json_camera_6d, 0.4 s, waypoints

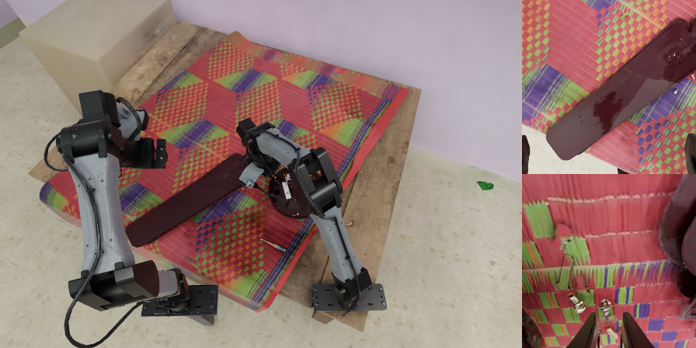R 17 -8 1057, 11 38 92, -79 -52 32, 16. L -288 -42 739, 1 5 100, 100 -1 -1, 98. Camera 923, -2 -53 -85
{"right": {"position": [0.017, -0.008, 1.057], "rotation": [-0.600, 0.762, -0.244, -0.792, -0.523, 0.317], "gripper": 0.016}, "left": {"position": [-0.288, -0.042, 0.739], "rotation": [-0.010, -0.999, 0.053, 1.000, -0.010, -0.009], "gripper": 0.098}}

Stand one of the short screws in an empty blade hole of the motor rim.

{"right": {"position": [0.023, 0.002, 1.065], "rotation": [-0.605, 0.753, -0.259, -0.786, -0.512, 0.348], "gripper": 0.017}, "left": {"position": [-0.288, -0.042, 0.738], "rotation": [-0.010, -0.999, 0.053, 1.000, -0.010, -0.009], "gripper": 0.098}}
